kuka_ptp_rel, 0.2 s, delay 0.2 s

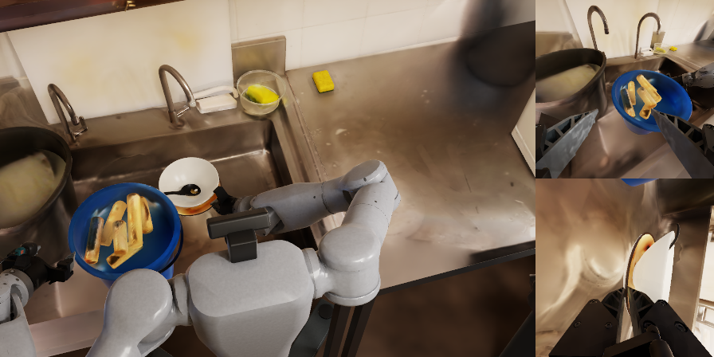R joints -25 -58 -25 -88 -4 24 -5, 480 17 55, 64 50 -59, 47 36 81, 3. L joints -1 54 5 -128 -63 24 -45, 252 394 331, 74 -34 -59, -40 -92 2, 83. Camera -489 75 1566, 56 -13 -82, -22 -98 0

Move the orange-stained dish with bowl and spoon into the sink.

R: PTP_REL {A1 -0.56, A2 -0.51, A3 -0.02, A4 1.12, A5 -0.04, A6 -0.41, A7 -0.40}
R: GRIP(0.0)
